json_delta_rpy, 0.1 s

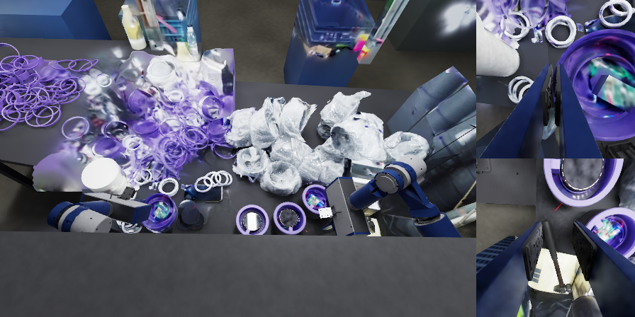R 320 -301 155, -1 9 -100, 100 4 0, 31. L 371 296 153, 40 -9 -91, -24 -97 0, 3. Base. Head 0 60. Camera 119 -3 876, 51 -2 -86, 1 -100 3

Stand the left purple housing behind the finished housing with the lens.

{"right": {"grip": 0.36}, "left": {"position": {"x": 7.6, "y": -16.4, "z": 12.8}, "rotation": {"roll": -0.1, "pitch": -0.3, "yaw": -1.5}, "grip": 0.00}}
